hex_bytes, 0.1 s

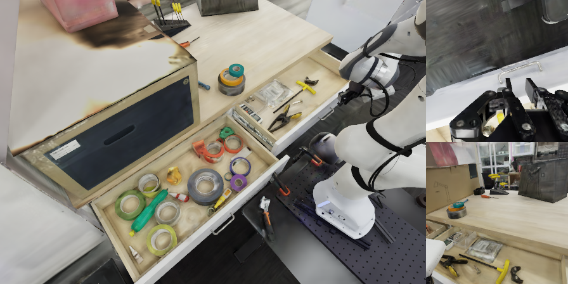R 614 815 740, -3 100 10, -94 1 -33, 28. Camera 800, 0 84 54, 100 0 0

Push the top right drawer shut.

8198018BC7EF81277CAFA
